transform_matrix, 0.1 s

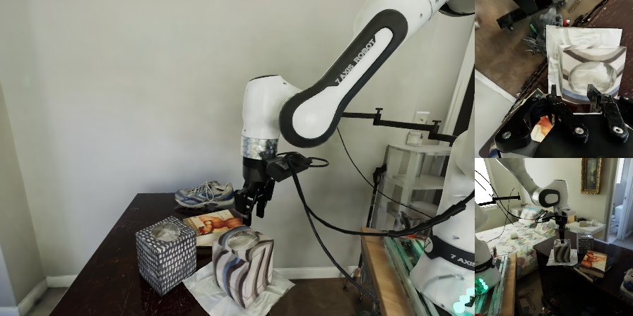R 457 80 175, 1 -1 -100, 35 94 -1, 53. Camera 327 574 477, 34 -90 -27, -93 -36 5
matrix: -0.938 0.345 0.006 0.457 0.345 0.938 -0.008 0.080 -0.009 -0.006 -1.000 0.175; gripper: 0.053

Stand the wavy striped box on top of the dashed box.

matrix: -0.942 0.337 0.002 0.450 0.337 0.942 -0.003 0.075 -0.003 -0.002 -1.000 0.172
